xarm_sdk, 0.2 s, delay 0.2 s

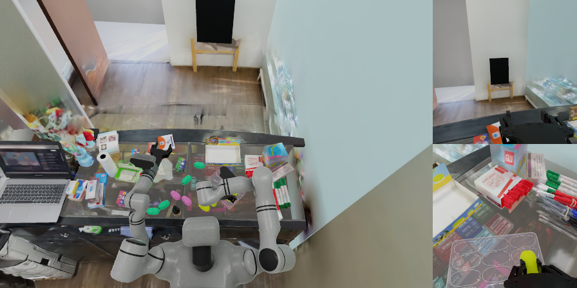R 327 -121 46, 33 -38 -87, -75 -66 0, 22. L 524 218 169, 95 -16 -25, -17 -99 -2, 62. Camera -145 -20 1156, 57 -2 -82, 1 -100 3
right.set_servo_cartesian([327.3, -121.0, 46.1, 179.7, -29.8, -48.5])
right.set_gripper_position(297)
left.set_servo_cartesian([524.4, 218.4, 168.6, -175.8, -75.3, -13.6])
left.set_gripper_position(850)

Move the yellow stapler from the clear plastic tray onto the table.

right.set_servo_cartesian([382.2, -133.4, 63.1, 179.6, -29.9, -38.1])
right.set_gripper_position(156)
